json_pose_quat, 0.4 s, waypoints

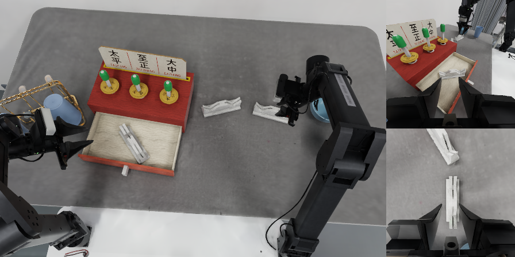R 426 -294 60, 7 33 -94, 97 -24 -1, 40. L 255 286 158, 40 -78 -48, -86 -50 8, 38. Camera -1 -8 876, 38 0 -92, 5 -100 2
{"right": {"position": [0.426, -0.294, 0.060], "rotation": [0.108, -0.776, -0.608, -0.130], "gripper": 0.040}, "left": {"position": [0.255, 0.286, 0.158], "rotation": [0.285, 0.755, -0.414, 0.422], "gripper": 0.038}}

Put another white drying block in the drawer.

{"right": {"position": [0.430, -0.288, 0.047], "rotation": [0.105, -0.776, -0.609, -0.131], "gripper": 0.042}, "left": {"position": [0.256, 0.286, 0.158], "gripper": 0.039}}
